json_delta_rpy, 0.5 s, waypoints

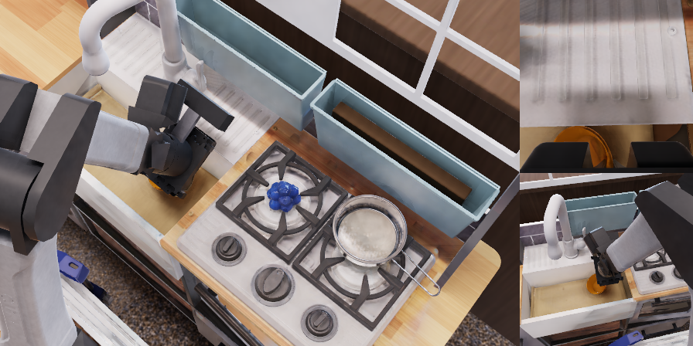R 333 102 -70, 48 -2 -88, -5 -100 0, 6. Camera 53 -268 839, 36 28 -89, 62 -79 0

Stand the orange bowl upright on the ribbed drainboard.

{"arm": {"position": {"x": 1.6, "y": 1.2, "z": 30.0}, "rotation": {"roll": -0.4, "pitch": 0.3, "yaw": 0.4}, "grip": 0.00}}
